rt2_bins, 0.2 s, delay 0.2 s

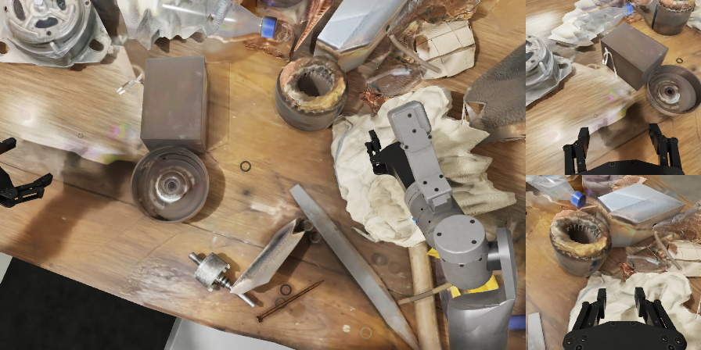R 487 -38 160, 65 45 -61, 67 -73 17, 35. L 248 441 178, 74 -30 -60, -37 -93 1, 72. Camera 180 46 1026, 20 8 -98, 36 -93 0

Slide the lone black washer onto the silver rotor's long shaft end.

0 118 147 121 118 138 144 137 128 128 128 128 128 128 0
